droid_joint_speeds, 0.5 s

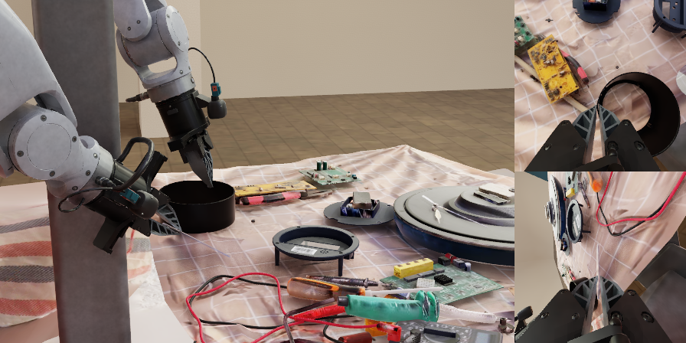R joints -126 -75 61 -65 90 -6 23, 105 -81 59, 66 38 -65, -56 -32 -76, 3. L joints 91 -49 -18 -85 -55 17 32, 176 154 47, 33 -10 -94, -40 -91 -5, 3. Camera 40 -1045 431, 17 94 -29, 98 -18 0

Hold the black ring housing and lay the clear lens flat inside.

[-0.02, 0.53, -0.09, -0.61, -0.20, 0.47, -0.26, 1.00, 0.00, 0.00, 0.00, 0.00, 0.00, 0.00, 0.00, 1.00]
